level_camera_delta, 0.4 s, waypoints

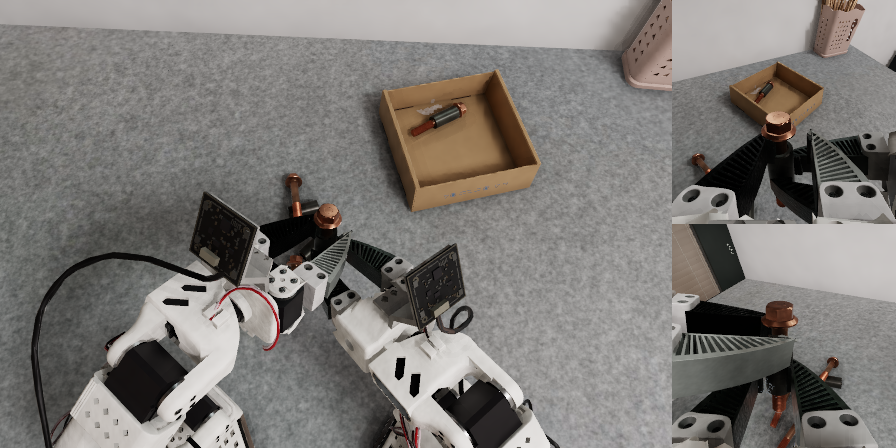R 9 375 140, -59 31 75, 81 18 56, 17. L 4 346 139, 62 34 71, 78 -16 -60, 21. Camera 557, 2 92 40, 100 -2 0

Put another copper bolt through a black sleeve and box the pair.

R500498500499497499483 L486491495497499502501
